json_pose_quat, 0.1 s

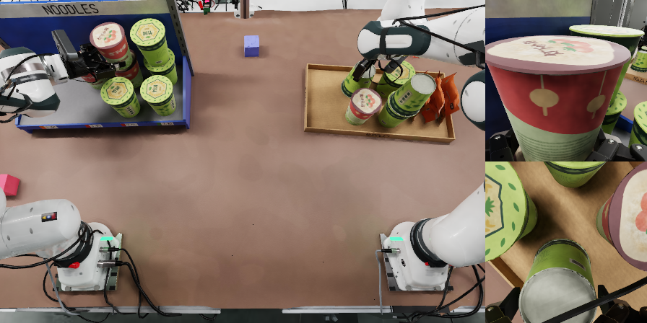R 601 -419 98, 0 0 -100, -71 70 0, 90. L 595 437 211, 51 -80 -31, -84 -55 3, 78. Camera -91 13 1034, 35 1 -94, 0 -100 -1
{"right": {"position": [0.601, -0.419, 0.098], "rotation": [0.001, 0.387, -0.922, 0.001], "gripper": 0.090}, "left": {"position": [0.595, 0.437, 0.211], "rotation": [0.290, 0.718, -0.377, 0.509], "gripper": 0.078}}

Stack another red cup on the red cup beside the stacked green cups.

{"right": {"rotation": [0.001, 0.386, -0.922, 0.001]}, "left": {"position": [0.601, 0.436, 0.213], "rotation": [0.282, 0.711, -0.373, 0.525], "gripper": 0.038}}
